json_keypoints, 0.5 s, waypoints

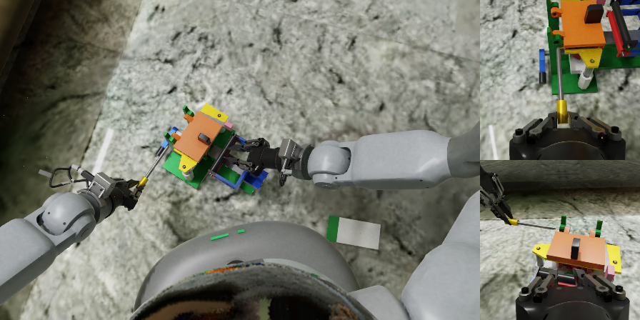R 397 -30 195, 40 70 -60, 87 -49 0, 23. L 370 208 158, 33 -33 -89, -72 -69 -1, 16. Camera 115 -5 1261, 24 -5 -97, -20 -98 0
{"right": {"points": [349.5, -113.6, 267.0, 378.2, -19.2, 195.3, 415.7, -40.3, 195.5]}, "left": {"points": [330.2, 247.1, 264.6, 357.1, 195.5, 158.2, 383.0, 220.4, 158.6]}}

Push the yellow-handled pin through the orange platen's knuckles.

{"right": {"points": [349.4, -113.4, 267.1, 377.8, -19.0, 195.2, 415.7, -40.3, 195.4]}, "left": {"points": [338.1, 246.3, 265.0, 369.9, 198.2, 159.4, 384.4, 212.0, 159.3]}}
